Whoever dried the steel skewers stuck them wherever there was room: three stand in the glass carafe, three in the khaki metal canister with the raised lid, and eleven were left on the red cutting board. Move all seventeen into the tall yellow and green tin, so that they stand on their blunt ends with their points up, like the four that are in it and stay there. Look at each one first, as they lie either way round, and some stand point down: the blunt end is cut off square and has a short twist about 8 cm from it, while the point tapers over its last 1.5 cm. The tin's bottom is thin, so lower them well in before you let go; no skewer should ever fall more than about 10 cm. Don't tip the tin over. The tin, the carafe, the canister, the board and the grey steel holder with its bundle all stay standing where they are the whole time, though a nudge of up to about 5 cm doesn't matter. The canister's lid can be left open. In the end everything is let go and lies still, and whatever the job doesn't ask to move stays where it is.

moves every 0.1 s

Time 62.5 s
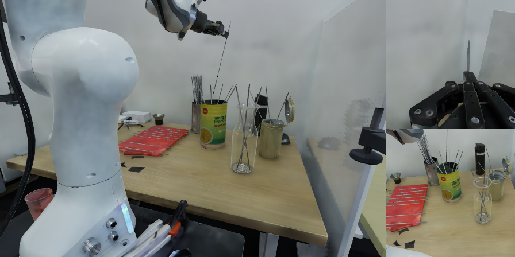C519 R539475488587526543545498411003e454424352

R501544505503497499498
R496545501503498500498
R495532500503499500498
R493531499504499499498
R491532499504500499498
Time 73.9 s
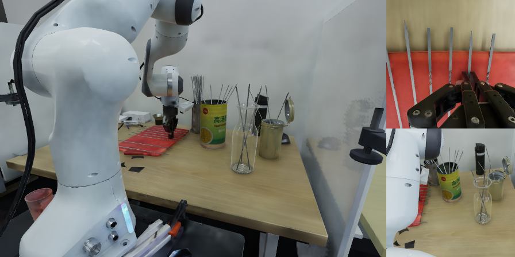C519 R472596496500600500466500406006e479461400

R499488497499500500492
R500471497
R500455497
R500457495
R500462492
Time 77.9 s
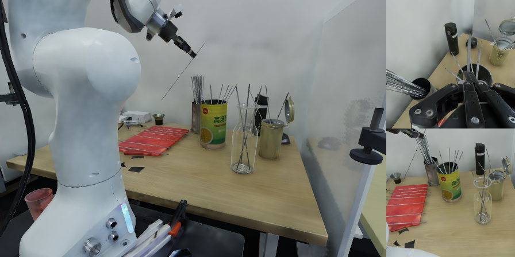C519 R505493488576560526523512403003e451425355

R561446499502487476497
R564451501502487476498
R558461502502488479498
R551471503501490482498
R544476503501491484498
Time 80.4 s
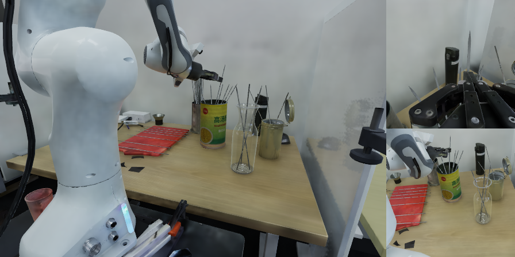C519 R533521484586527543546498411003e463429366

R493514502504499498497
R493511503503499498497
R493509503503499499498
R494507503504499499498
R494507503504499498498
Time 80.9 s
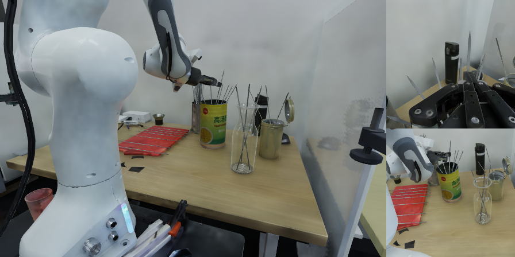C519 R532526484586527543545498411003e464430368

R494507503504499498497
R494506503504498498498
R494503504503498498498
R495500503503498498497
R496498503503499498498
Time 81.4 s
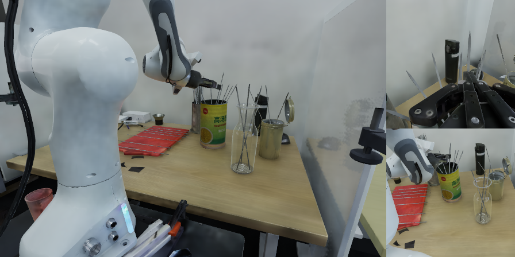C519 R532529484586527543545498411003e464431369

R496497503504499498498
R495497503504499498498
R495499503503499499497
R497500502
hold
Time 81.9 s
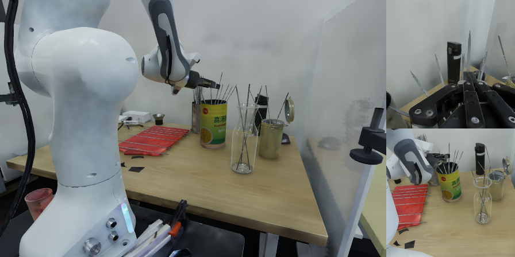C519 R531528485586525545546500411003e464431370

hold
hold
hold
hold
R500500500500500500517
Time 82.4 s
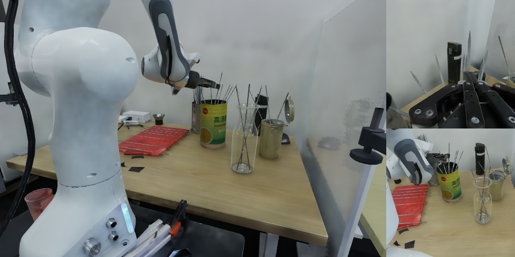C519 R531528485586524545546500411004e464431370

R500500499500500500518
R490496494500500501516
R480492489500501501507
R467490483499503506500
R458488477499506511500
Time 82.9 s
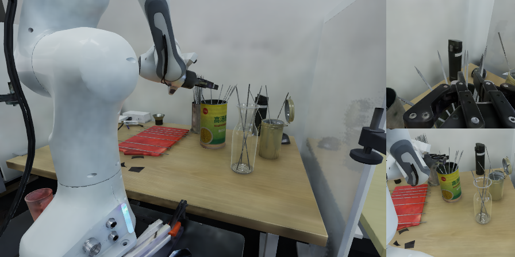C519 R526528484586527544545502411021e462430368

R455486474498507513500
R453491476498507515500
R452498478497508516500
R455504481497507516500
R456512486497506516500
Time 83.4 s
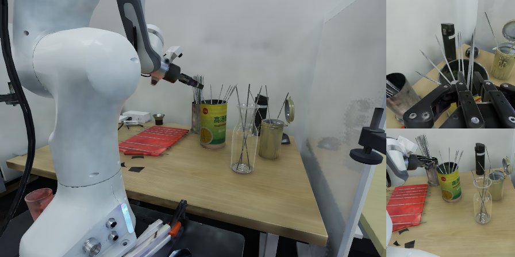C519 R509528477584542534533509406021e455427362

R456517489497506516500
R456521491497506517500
R467515494498504513500
R467516497498504513500
R465519497498505514500
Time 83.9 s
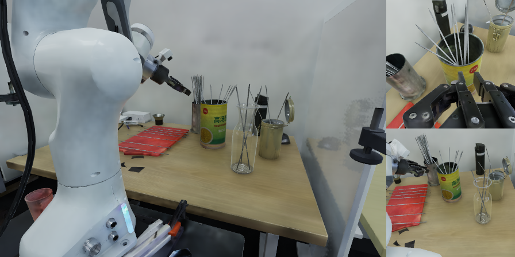C519 R495535474579555527524513404021e453427362

R459524498498506517500
R466518501498504513500
R465519504498504514500
R462520505498505515500
R457524505498506517500
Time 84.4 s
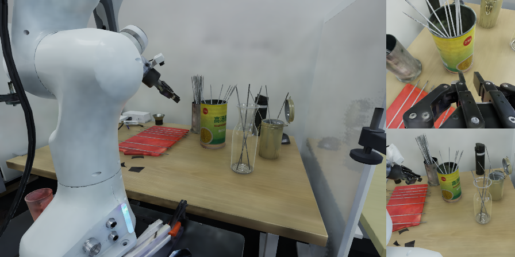C519 R483542471572567520514514402021e452427363

R465518507499504514500
R464519508499504514500
R461521507499505516500
R455524506500506518500
R463518508500505514500
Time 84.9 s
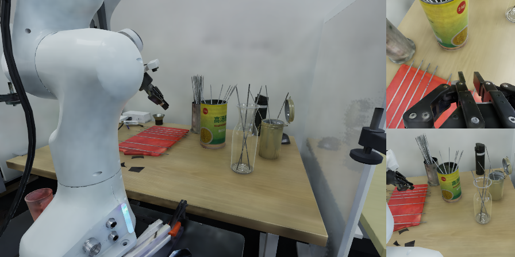C519 R471550470562577514505514401021e453428367

R462518508500505514500
R459520507500506516500
R454523507500507518500
R463517508501506514500
R462518508501506514500
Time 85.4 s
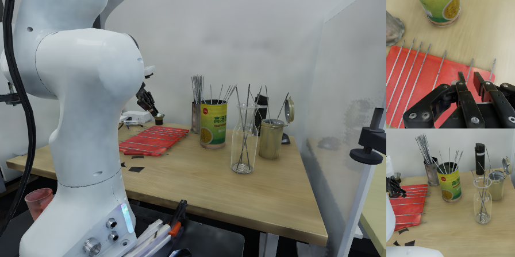C519 R459557469551585508495513401021e453430371

R459519508501506516500
R453522507500507518500
R462516508501506514500
R461517508501506514500
R458519508501507516500
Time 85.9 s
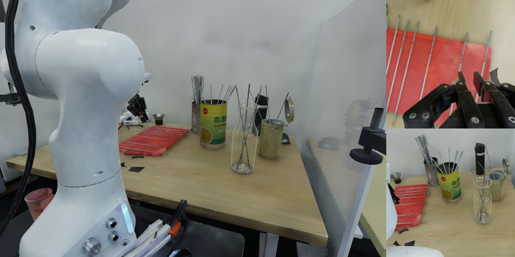C519 R446565467539592504486511402021e454432375

R452522507500508518500
R462516508501506514500
R461516509501506515500
R458517509501507516500
R453520508501508518500
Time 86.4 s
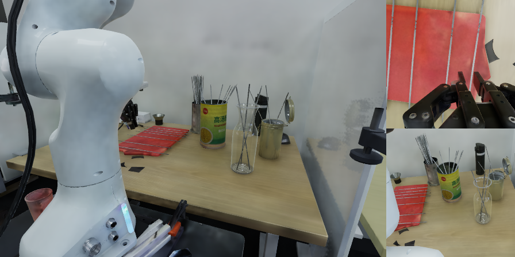C519 R433573466524597501476507403021e456435380

R463515509501506514500
R463518509501506515500
R462520510501507516500
R460522510501508517500
R468517510501506514500
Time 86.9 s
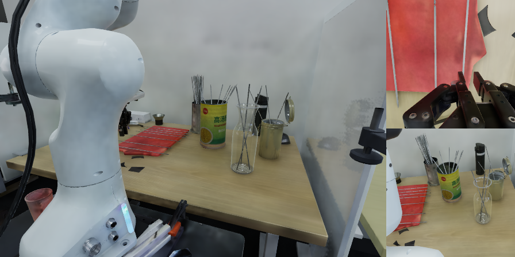C519 R421581465509600499468502405021e458439386

R475517511501505510500
R482517512501503507500
R485516513502502506500
R487515514502502505500
R490514515503501504500
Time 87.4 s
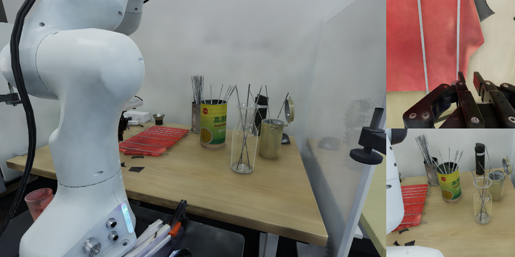C519 R416588464502600497465498406021e459444391

R493511515503501503500
R494510515504500502500
R495508515504500502500
R495508515504500502500
R495507515503501502500
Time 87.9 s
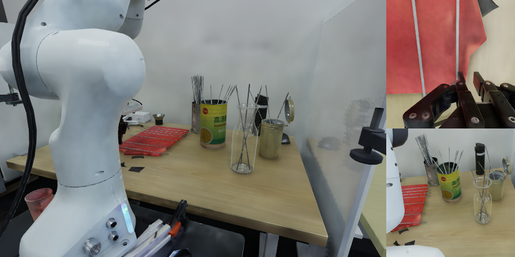C519 R415592464501600497464497407021e459446394

R496504515503501501500
R497502516504500501500
R497500516504500501500
R498499515504500501500
R498498515504500502500
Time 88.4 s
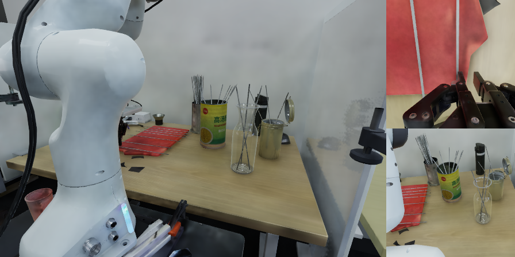C519 R414593464501600497464498407021e459447395

R498498515504500502500
R499499512
R499500508
R499500504
hold
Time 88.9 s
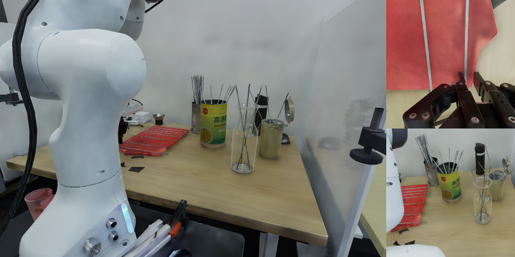C519 R414593468500600500463500407021e459448395

hold
hold
hold
R501503500
R501506501
R501506501
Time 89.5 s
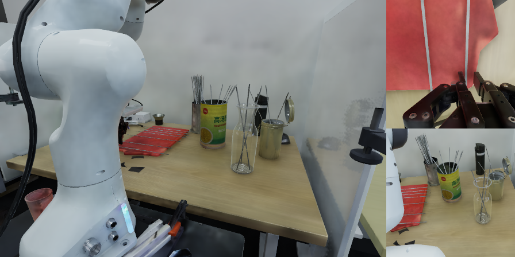C519 R414594468500600500464500407021e459448396

R500507501
R500507501
R500506501
R500506501
R499504501
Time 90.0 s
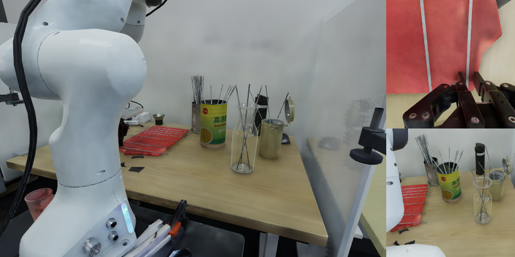C519 R414596468499600500464500407021e459449397

R499502501
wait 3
R500503500
R500504500
R500504500
R500504500
R500504499
R500504499
R500504499
R500504499
R500504499
R500504499
R500504499
R500504499
R500504499
R500504499
R500504499
R500503499499501500479
R500503499499501500479
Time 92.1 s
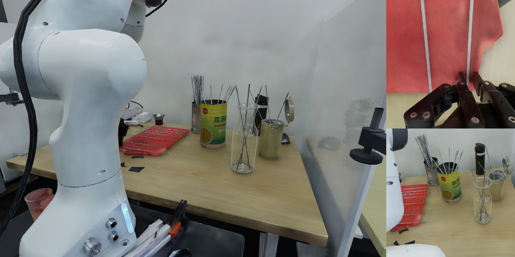C519 R414596468500600500465500406013e459450397

R500495499499501500483
R501488499499501500492
R501471499
R501455498
R502458495
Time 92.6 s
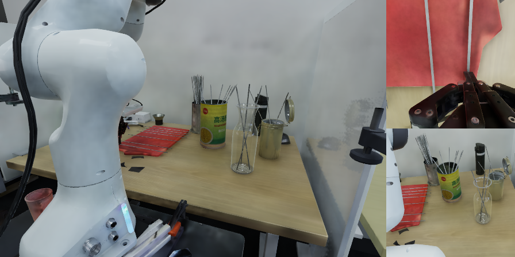C519 R412592470498600501464501407003e459448396

R505466493
R506479489
R506488486497500499497
R505492485497500499497
R505492485497500499497
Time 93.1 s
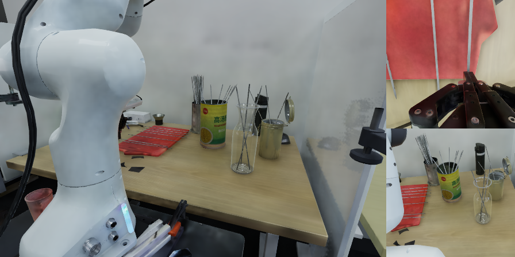C519 R413587471499600501464501407003e459445393

R505491488
R504492492
R503494496
R501497498
hold
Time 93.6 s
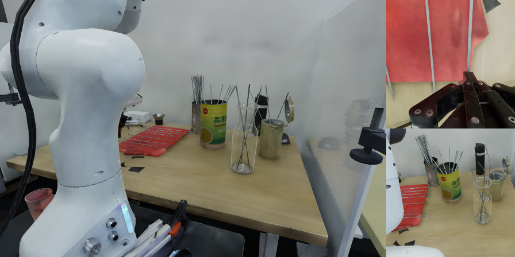C519 R414584468500600500464500407003e459443390

R499501501
R499502502
R499502502
R499502502
R499502502
R499502502
R499502502
R499502502
R509486505505506500497
R520471507511513499497
R530456508515519498497
R537446504518522497497
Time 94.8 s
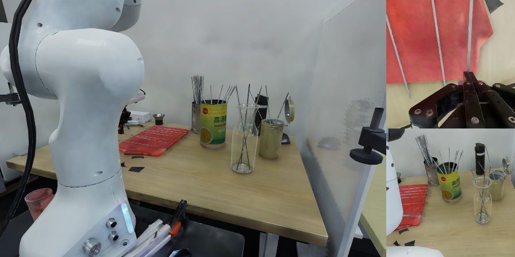C519 R418578471500600507454507412003e458439385

R540441500519523495497
R540440497520523495497
R540440496520523495497
R540440496520523495497
R540441497520523495497
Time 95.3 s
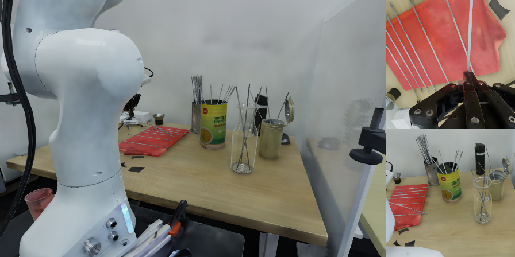C519 R432559474510596527432527432003e452428367

R539441498520523496497
R538442498520523496497
R537443499520523496497
R538445499521522496497
R540446500521522496497
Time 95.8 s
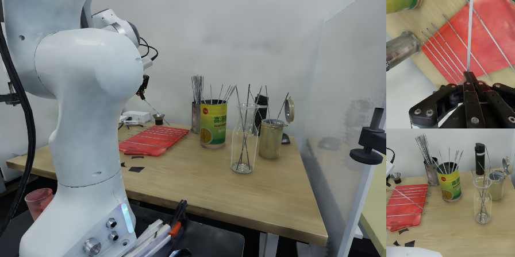C519 R446539476525587543418543462003e445424350

R541448500520522497497
R540450500520522497497
R540451501520522497497
R540453501520522496497
R542454501519522496497
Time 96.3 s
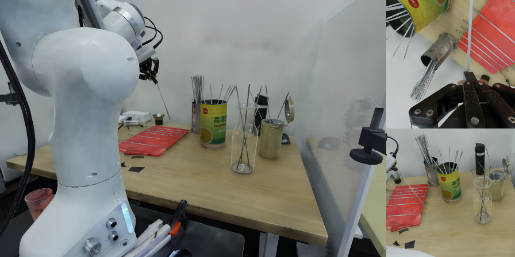C519 R462522478541574553414550496003e439424340

R543454502519523495497
R544454504519523495497
R545453507519523495497
R546454509520522495497
R546455510520522495497
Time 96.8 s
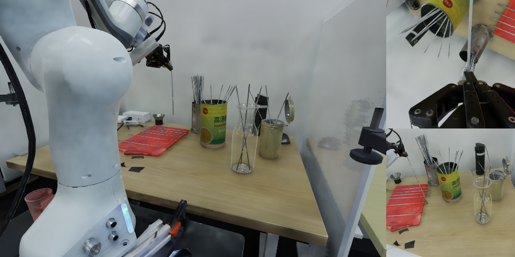C519 R479507478560561552420551532003e434424337

R547457511520522495497
R547458511520522496497
R547459513520521496497
R548460514520521496497
R546465515519520497497
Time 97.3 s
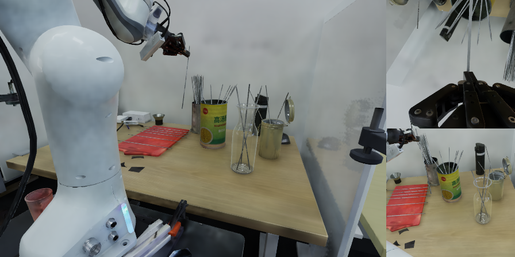C519 R498493479577545544437544564003e432425341

R544469517518518497497
R535477517515514498497
R535478518514514498497
R537478518515514498497
R533480518514512498497
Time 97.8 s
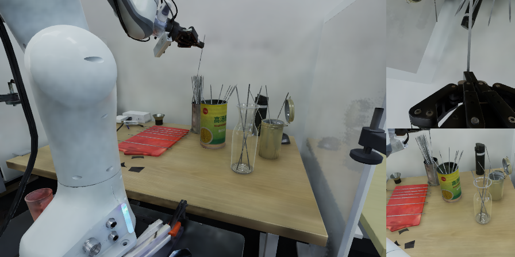C519 R513485480587536533455534582003e438424347

R536481518514513499497
R539481518515514499497
R536482518514512499497
R538483519515513498497
R542483519516515498497
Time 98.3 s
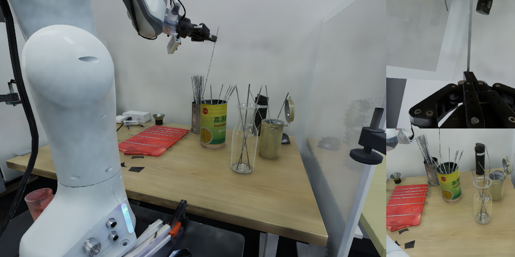C519 R527478482594528521472522594003e449425354

R534487518514512499497
R533497519514512499497
R532506518515514499497
R522522516512510499497
R510537516508505500497
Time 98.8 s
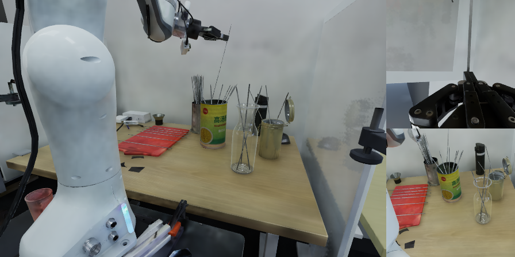C519 R538480483597525508489509599003e462428363

R502545513505502500497
R499534511504500499497
R495534508503500498497
R493536505503499497497
R491541503503499497497
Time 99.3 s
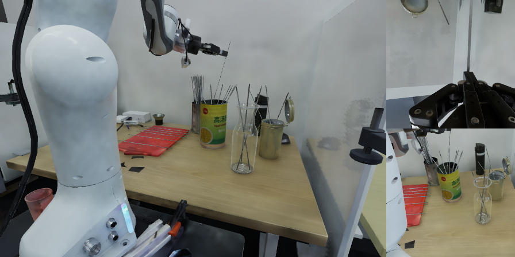C519 R538494485596526507491507599003e469431369

R493534502502499497497
R493535502502499497497
R493537502502499497497
R492540503503499497497
R493535503503499497497
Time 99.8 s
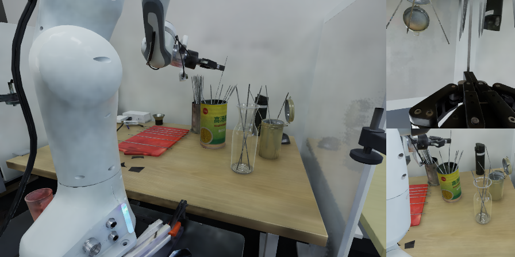C519 R535510483596526507491507599003e473435373

R493531504502499497497
R494526504502499497497
R495523504502498497497
R495519505503498497497
R496516504503498497497
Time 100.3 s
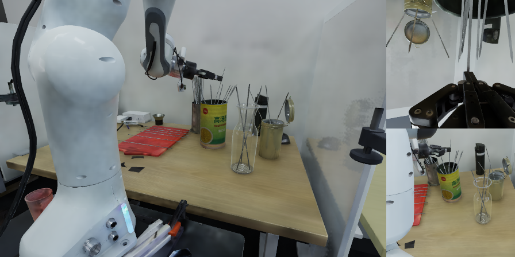C519 R533521483596527507491507599003e476438378

R496512504503499497497
R497510505502499497497
R497509505502498497497
R497509505502498497497
R497509505503498497497
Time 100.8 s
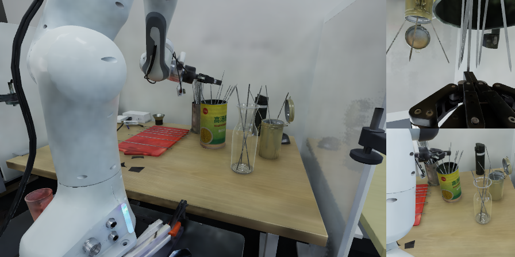C519 R532524483596527506491507599003e477440379

R497507505503498497497
R498504505503498497497
R498501505502498497497
R499499505502498497497
R498499505502498497497
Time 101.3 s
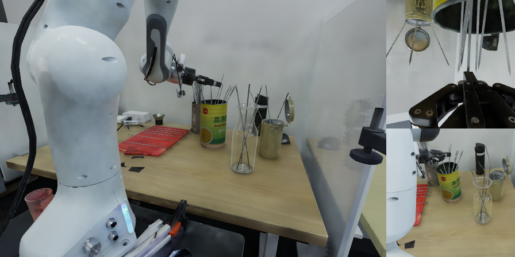C519 R532526483596527507491507599003e477440380

R498499505502498497497
R498499504502499497497
R499500502
hold
hold
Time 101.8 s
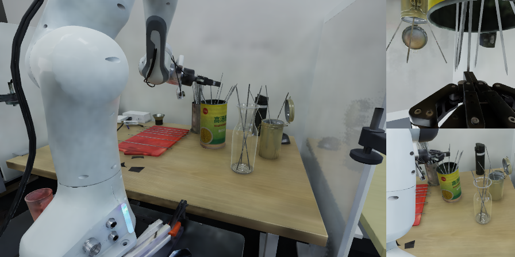C519 R531526484597524508490505599003e476441381

hold
hold
hold
hold
hold
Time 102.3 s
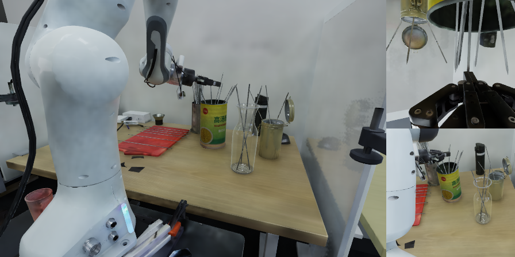C519 R532526484597523508490505599003e477441381

hold
R499500500500500500517
R499499500500500500517
R488493499500500502515
R477486498500501503507
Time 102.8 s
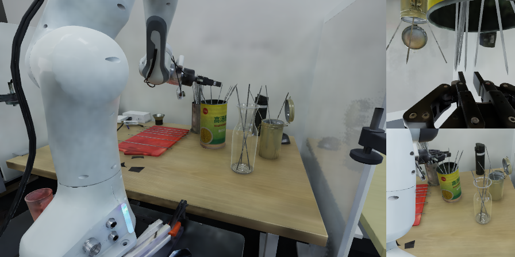C519 R531526484597524509490505599020e476440381

R463483496501502508500
R454481494501504512500
R450480493501505515500
R450490494501505517500
R452501496501505518500
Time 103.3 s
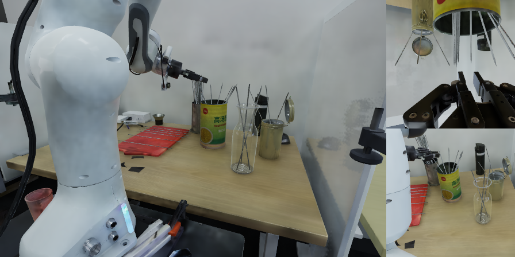C519 R514522482593537504495500600020e471437378

R453511498501504519500
R455520500501504519500
R457524501501504519500
R457527502502505519500
R466523504502504516500
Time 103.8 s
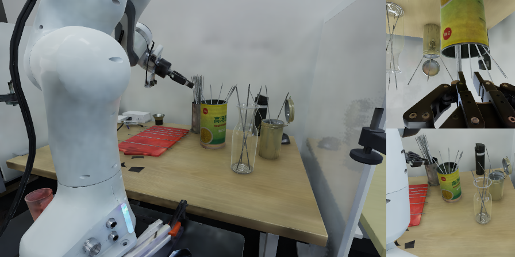C519 R499528481585553500501498600020e468436378

R465526505502504516500
R463529505502504517500
R457532505503505519500
R464525505502504516500
R463525506502504516500
